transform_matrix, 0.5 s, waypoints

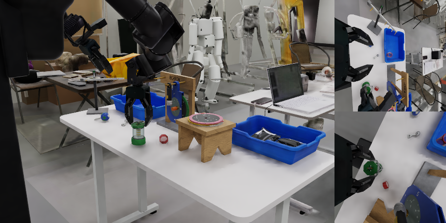R 341 -12 87, 0 0 -100, 44 -90 0, 65. L 361 247 267, 55 -5 -84, -7 -100 1, 75. Camera -436 -1059 540, 64 71 -30, 75 -67 -1
right matrix: 0.899 0.437 -0.003 0.341 0.437 -0.899 -0.002 -0.012 -0.004 0.000 -1.000 0.087; gripper: 0.065
left matrix: 0.833 -0.074 0.548 0.361 -0.058 -0.997 -0.046 0.247 0.550 0.006 -0.835 0.267; gripper: 0.075

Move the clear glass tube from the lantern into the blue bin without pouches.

right matrix: 0.902 0.432 -0.007 0.341 0.432 -0.902 -0.001 -0.013 -0.007 -0.002 -1.000 0.077; gripper: 0.024
left matrix: 0.832 -0.072 0.550 0.361 -0.055 -0.997 -0.048 0.247 0.552 0.010 -0.834 0.267; gripper: 0.074
